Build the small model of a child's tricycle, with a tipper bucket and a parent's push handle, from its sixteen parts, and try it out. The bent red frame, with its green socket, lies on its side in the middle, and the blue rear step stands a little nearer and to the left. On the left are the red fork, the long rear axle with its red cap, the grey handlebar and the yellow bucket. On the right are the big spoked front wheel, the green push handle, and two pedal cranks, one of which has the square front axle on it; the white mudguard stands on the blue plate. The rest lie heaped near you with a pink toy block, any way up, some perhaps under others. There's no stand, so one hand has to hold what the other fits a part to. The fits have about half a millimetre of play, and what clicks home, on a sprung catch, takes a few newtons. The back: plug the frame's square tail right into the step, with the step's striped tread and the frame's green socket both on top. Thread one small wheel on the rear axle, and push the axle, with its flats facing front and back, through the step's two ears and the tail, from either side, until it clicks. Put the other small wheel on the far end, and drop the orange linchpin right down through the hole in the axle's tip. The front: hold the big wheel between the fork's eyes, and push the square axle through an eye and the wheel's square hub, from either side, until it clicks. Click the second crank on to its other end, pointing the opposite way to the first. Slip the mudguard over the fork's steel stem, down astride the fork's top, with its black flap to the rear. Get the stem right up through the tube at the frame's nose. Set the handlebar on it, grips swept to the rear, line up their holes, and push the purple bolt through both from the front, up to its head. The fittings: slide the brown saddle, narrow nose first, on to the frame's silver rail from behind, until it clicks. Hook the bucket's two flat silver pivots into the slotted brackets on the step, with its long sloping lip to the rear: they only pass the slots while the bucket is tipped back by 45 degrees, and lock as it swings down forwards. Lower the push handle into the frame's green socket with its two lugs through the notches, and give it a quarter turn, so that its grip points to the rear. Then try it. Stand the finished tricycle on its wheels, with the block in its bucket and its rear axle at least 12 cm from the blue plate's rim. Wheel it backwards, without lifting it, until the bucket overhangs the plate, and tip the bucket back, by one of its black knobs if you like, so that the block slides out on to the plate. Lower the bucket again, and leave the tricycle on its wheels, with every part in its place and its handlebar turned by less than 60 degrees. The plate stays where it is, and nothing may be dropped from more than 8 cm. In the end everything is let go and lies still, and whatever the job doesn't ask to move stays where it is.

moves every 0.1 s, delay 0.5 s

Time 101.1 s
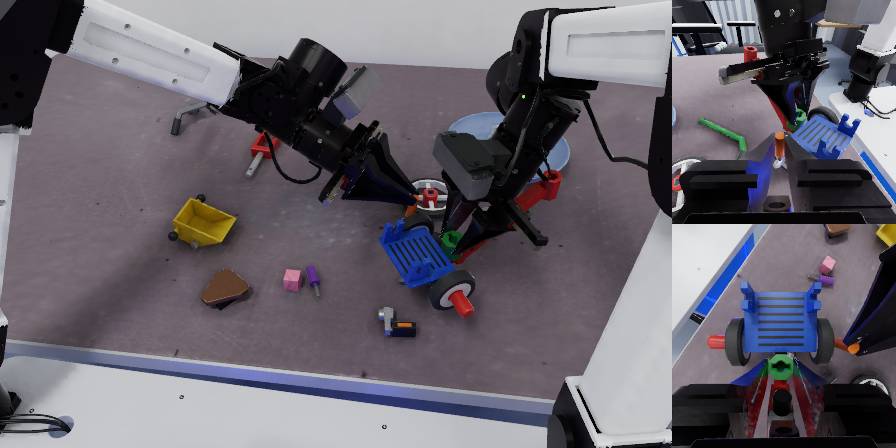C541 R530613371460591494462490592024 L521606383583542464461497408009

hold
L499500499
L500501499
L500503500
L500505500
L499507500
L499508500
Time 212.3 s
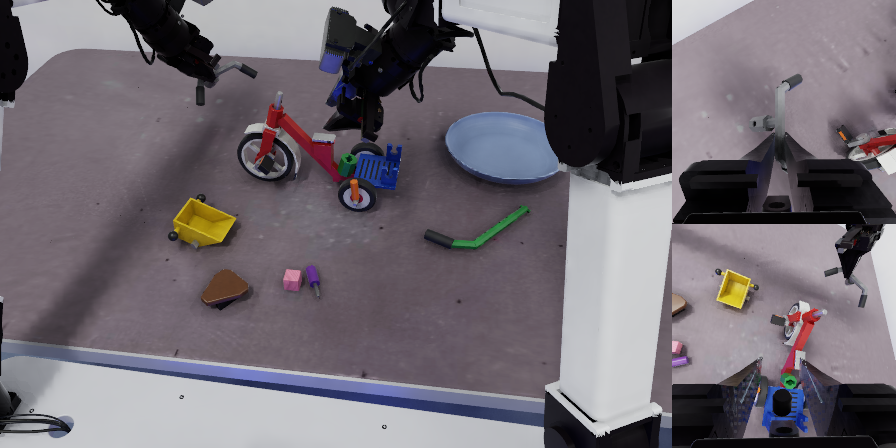C541 R495596415441575530507468594037 L449605460535584541576500435010

L526475476495490489492
L525477476494489489492
L522479477494489490492
L523479477494489490492
L523480476494489490492
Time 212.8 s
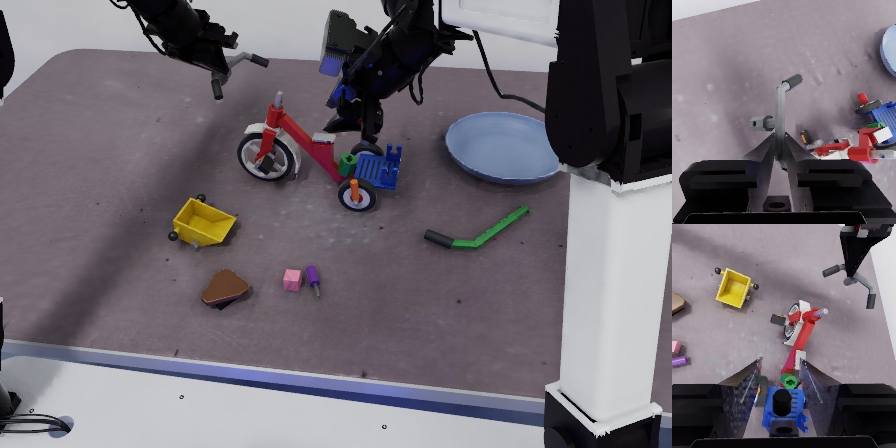C541 R495597415441575531507467594037 L459596450540582540584484448010

L521481478494489490492
L519483481495490491492
L516485484496491492492
L513487487498492493492
L510488490499493494492
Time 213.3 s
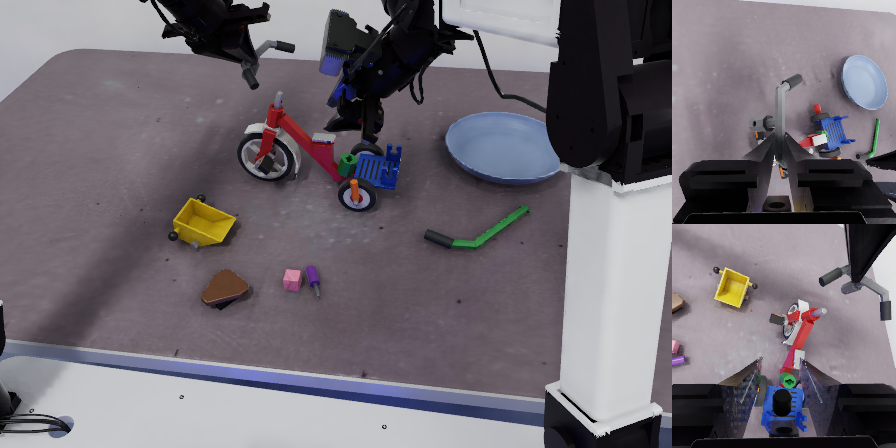C541 R495597415441575531508467594037 L470589439546580538587468462010

L508489493499494496492
L506491496500495497492
L502495498501496497492
L500498499501497498492
L501500499501497498492
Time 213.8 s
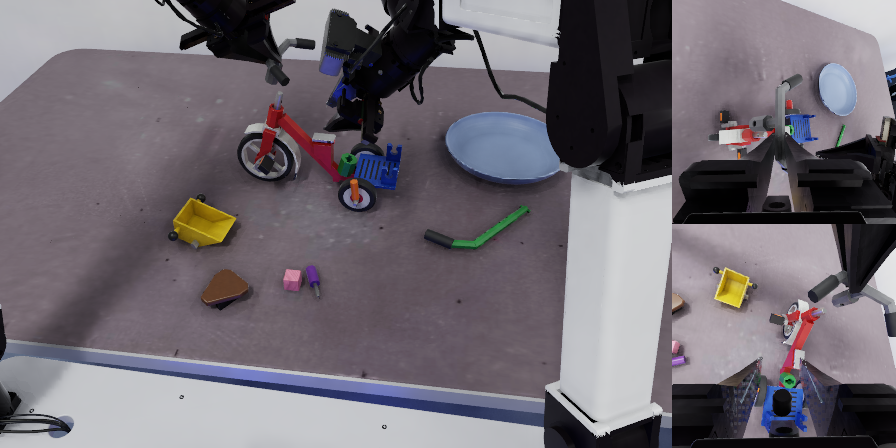C541 R495597415441575531508467594037 L479585431551578537586455476010

L501500498501498498492
L501500498501498498492
L500497500502498498492
L500495501502499498492
L500494501
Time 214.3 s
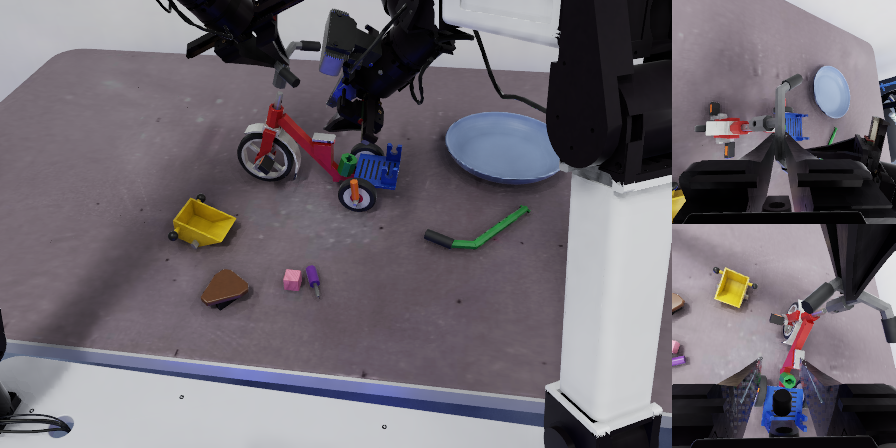C541 R495597415441575531508467594037 L481586428551577537586452482010

L500494501
L499494501
L499494501
L499495501
L499497501
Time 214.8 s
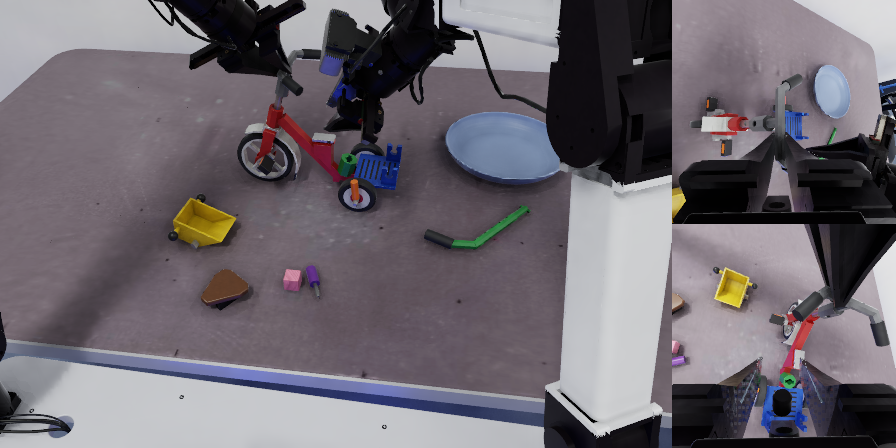C541 R495597415441575531508467594037 L481588428552577538585451483010

hold
hold
L499500501501499501492
L499502501
L499504500502500502492
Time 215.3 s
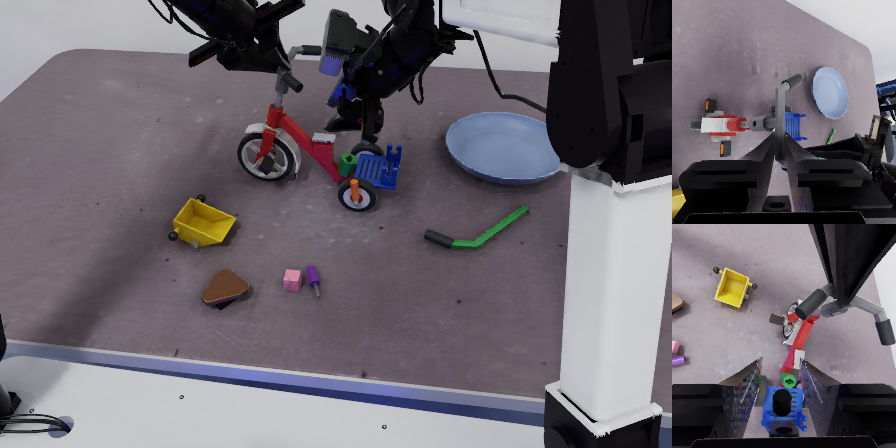C541 R495597415441575531508467594037 L481586428552576538585450483010

L500506499
L500507500
L499507500
L498508500
L498508501
L499506501
